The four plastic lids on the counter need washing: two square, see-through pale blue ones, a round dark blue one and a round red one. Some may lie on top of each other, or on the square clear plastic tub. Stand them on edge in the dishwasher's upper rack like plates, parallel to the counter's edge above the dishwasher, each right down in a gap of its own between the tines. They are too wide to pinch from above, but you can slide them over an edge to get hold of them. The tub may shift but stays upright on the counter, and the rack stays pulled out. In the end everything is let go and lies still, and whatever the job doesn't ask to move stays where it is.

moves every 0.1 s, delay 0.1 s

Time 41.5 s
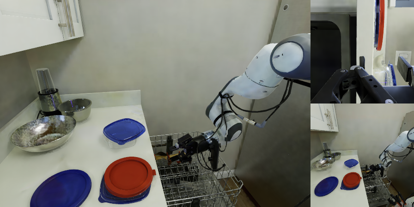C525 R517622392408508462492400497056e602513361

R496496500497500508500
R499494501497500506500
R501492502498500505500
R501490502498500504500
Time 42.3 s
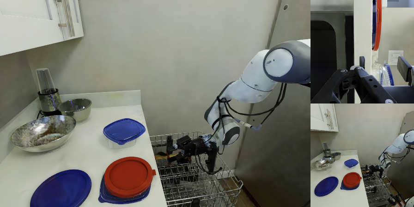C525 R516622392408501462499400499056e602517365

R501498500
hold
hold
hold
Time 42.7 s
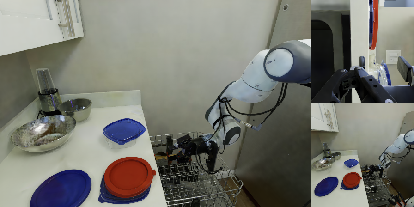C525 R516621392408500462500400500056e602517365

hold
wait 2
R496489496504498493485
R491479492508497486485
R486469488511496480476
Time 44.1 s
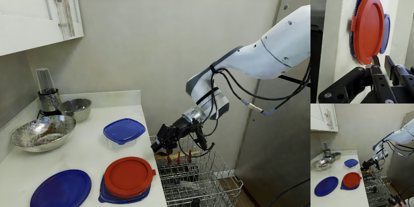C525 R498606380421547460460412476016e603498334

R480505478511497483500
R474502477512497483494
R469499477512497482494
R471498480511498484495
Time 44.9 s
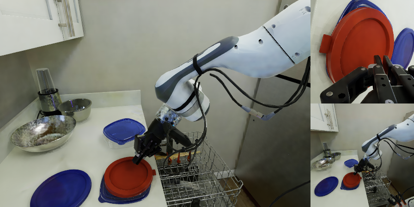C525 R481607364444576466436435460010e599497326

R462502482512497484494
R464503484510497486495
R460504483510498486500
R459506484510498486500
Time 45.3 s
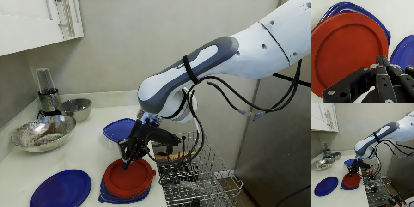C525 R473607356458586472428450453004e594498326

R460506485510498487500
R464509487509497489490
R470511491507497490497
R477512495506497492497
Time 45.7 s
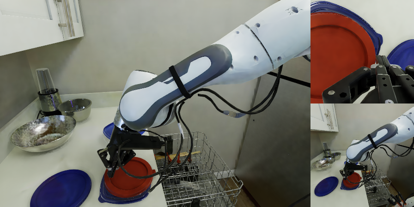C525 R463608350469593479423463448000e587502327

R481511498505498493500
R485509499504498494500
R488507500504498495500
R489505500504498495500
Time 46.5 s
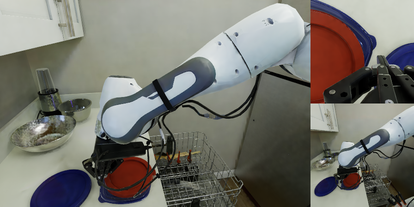C525 R456612346477596483421471446000e579507329

R495503502503498497500
R497501504503498498500
R498500504503498498500
R499500504503498498500
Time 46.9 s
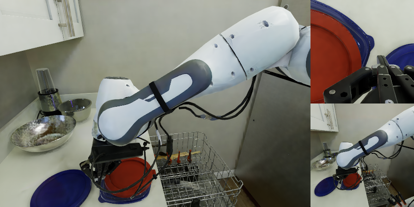C525 R455613346477596483421472446000e578508329

R500500503503498498500
R499501502503498499500
hold
hold
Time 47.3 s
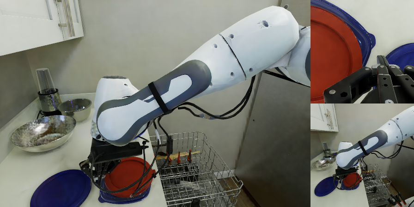C525 R455613347479597485422474444000e577508328

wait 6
R500502500
R501505500
R501508501
R501511501
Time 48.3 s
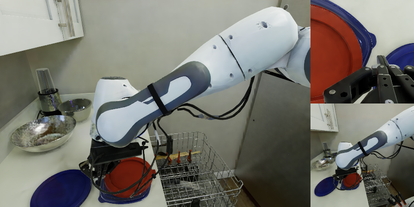C525 R455614347480597485422475443000e576508328

R501512501
R500512502
R500511502
R499511503
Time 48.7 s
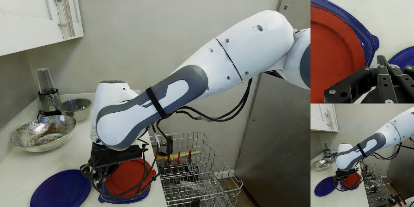C525 R456617347481597484421475444000e575509329

R500511503
R500510503
R500511502
R501511502
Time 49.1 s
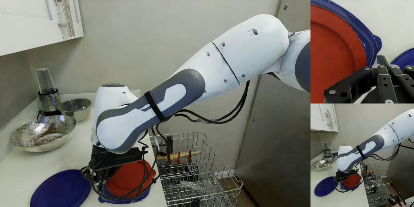C525 R455620347481597484421475444000e574510329

R501512502
R501512502
R501512501
R500500500500500500500
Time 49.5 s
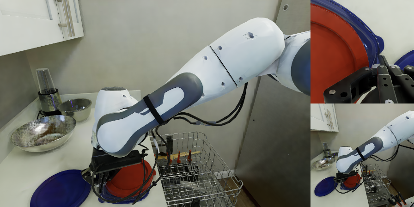C525 R455621347480597484421475444000e574511330

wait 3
R504500502
R508500505
R513500509
R518501512
R522501513
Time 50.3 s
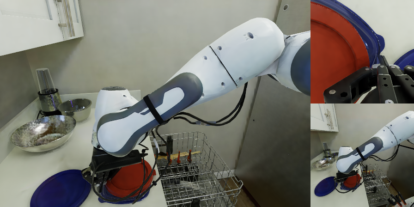C525 R455621349480597485420475445000e574511330

R525501513
R526501510
R523501506
R521501503
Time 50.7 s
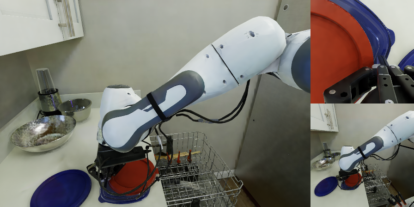C525 R459621353481597486420476445000e576510331

R520501502
R520501502
R520501503
R521501503
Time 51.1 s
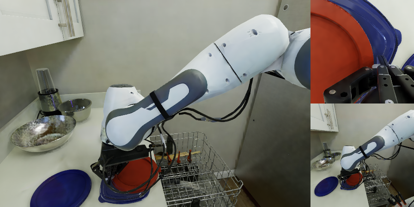C525 R461621354481597486420477445000e577509331

R518501502
R515501500
R513501498
R511501497
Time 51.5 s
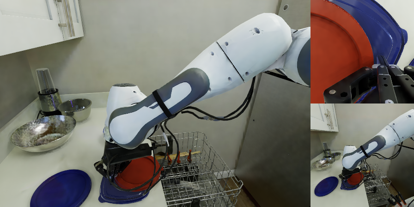C525 R463621356482597486420477444000e578508331

R511501497
R509501497
R507501498
R504501498
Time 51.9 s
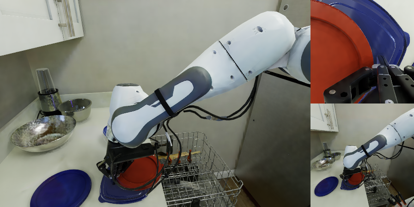C525 R465621355481597485420476444000e579507331

R502501498
hold
hold
hold
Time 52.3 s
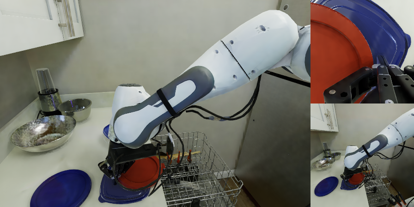C525 R466621355481597485421475444000e580506330

hold
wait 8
R503501503
R506501506
R510501508
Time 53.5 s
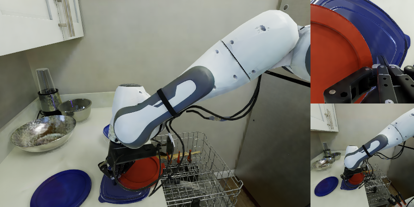C525 R466621355480597484421475444000e580506330

R514501511
R517501513
R520501514
R517486511
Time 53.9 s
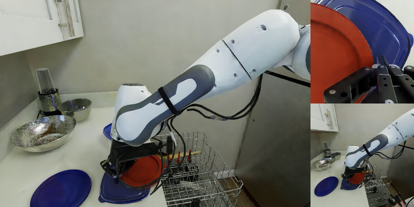C525 R468621357480597484421474444000e582506331

R515471508
R523467512498502506500
R532465516495503512500
R534472516495503512500
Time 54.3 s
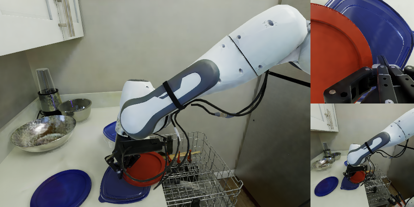C525 R472617359476595481421469447000e586503330

R540480521495504514500
R541486520495505516500
R535489516495504515500
R538489519495505515514
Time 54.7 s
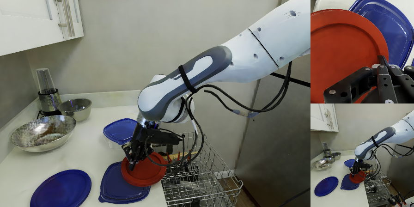C525 R483614366462588474425453454000e594499328

R539488520495505517500
R532487517496505515500
R536486519495504516494
R537485518494504517491
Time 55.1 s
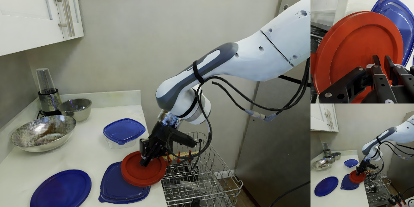C525 R493615372447580471430440462013e600496327

R532484515494503516493
R534483518493504517500
R535483519493504518500
R530483516494503516500
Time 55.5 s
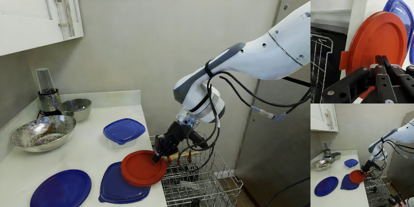C525 R503615377434568468439427470005e604495328

R532484518493504518514
R533484519492504520505
R526485516494503517500
R523493516493502519510
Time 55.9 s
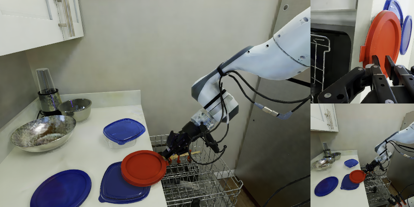C525 R514613382422553466451415480010e607496331

R518500514492501521516
R514508512491500524534
R513515513490500526525
R505518512490500526533
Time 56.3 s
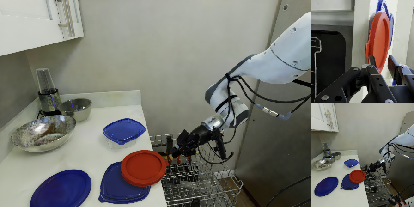C525 R520615383413533463470405488031e607499340

R497519512490500527528
R481514507492500523520
R472510504494499518511
R467505501496498513500
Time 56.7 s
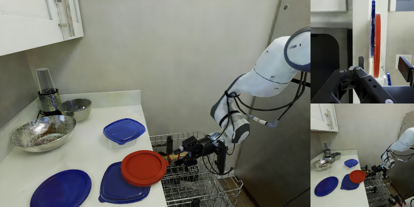C525 R520621383407508463492400498060e604508355

R473499502498498509500
R476495502499498506500
R480494503500498503500
R482493502
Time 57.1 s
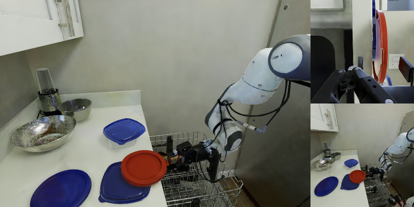C525 R513622381407501463499400501060e601513361

R483494501
R484495501
R485497501
R485498502
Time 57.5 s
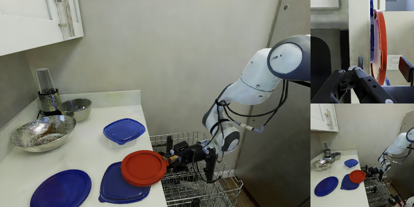C525 R510621380407500462500400501060e600514361

R485499502
R487499503
R489500504
R492500505
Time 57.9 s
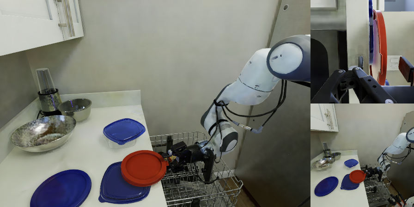C525 R508621379407499462501400501060e599514360

R493500506
R493500506
R493500506
R494500505
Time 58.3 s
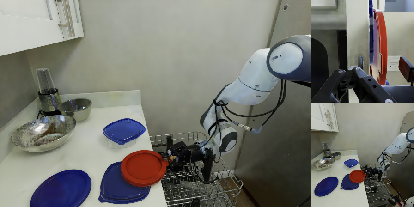C525 R507620380407500462500400500060e599514360

R496501503
R498501502
hold
R502501501
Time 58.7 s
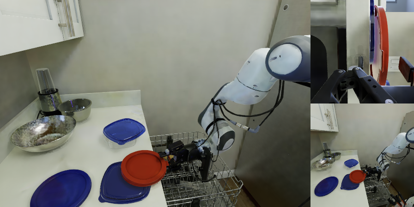C525 R505621380408500461500400499060e598514360

R502500500
R502499500
hold
R501499498
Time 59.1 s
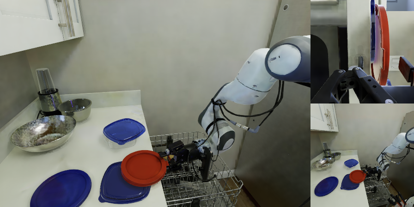C525 R506621381408501461499400500060e598514360

R501499498
R501499498
R501499498
R501499499
R501499499
R501499499
R501499499
R501499499
R501499499
R501499499
R501499499
R501499499500500501460
R501499499500500501460
R501499499500500501460
R501499499500500500460
